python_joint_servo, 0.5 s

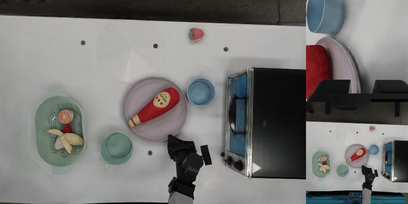R joints -21 106 41 17 -15 56, 390 -69 25, 71 0 -71, -67 -32 -67, 6. Camera 516 27 1046, 2 -2 -100, 2 -100 2
arm.servo_j([-0.373, 1.843, 0.718, 0.303, -0.256, 0.970])
arm.gripper.move(0.006)

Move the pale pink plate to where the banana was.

arm.servo_j([-0.423, 1.841, 0.666, 0.378, -0.325, 0.894])
arm.gripper.move(0.000)
